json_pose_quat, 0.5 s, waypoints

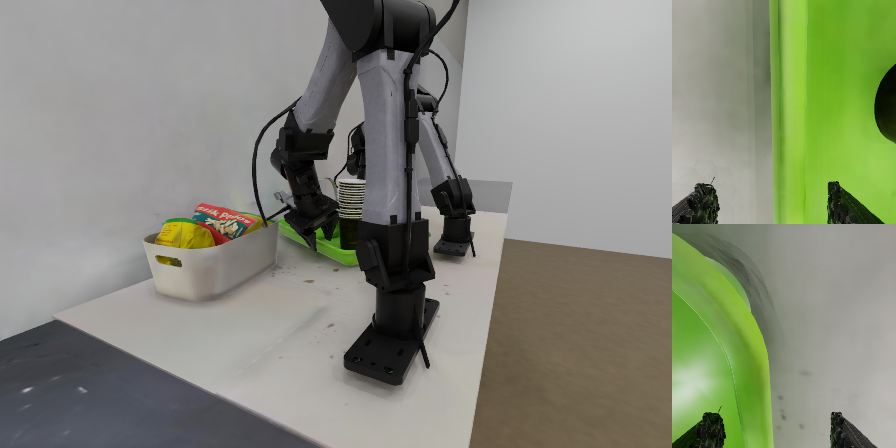R 312 -353 50, -5 44 -89, -44 -82 -38, 41. L 251 8 50, 4 -45 -89, -42 -82 39, 41. Camera -113 624 265, 45 -86 -24, -88 -47 1
{"right": {"position": [0.312, -0.353, 0.050], "rotation": [0.217, -0.950, 0.212, 0.077], "gripper": 0.041}, "left": {"position": [0.251, 0.008, 0.050], "rotation": [0.222, 0.951, -0.205, 0.067], "gripper": 0.041}}

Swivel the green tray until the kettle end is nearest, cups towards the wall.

{"right": {"position": [0.322, -0.344, 0.028], "rotation": [0.213, -0.954, 0.202, 0.065], "gripper": 0.030}, "left": {"position": [0.242, -0.001, 0.028], "rotation": [0.214, 0.954, -0.202, 0.060], "gripper": 0.030}}
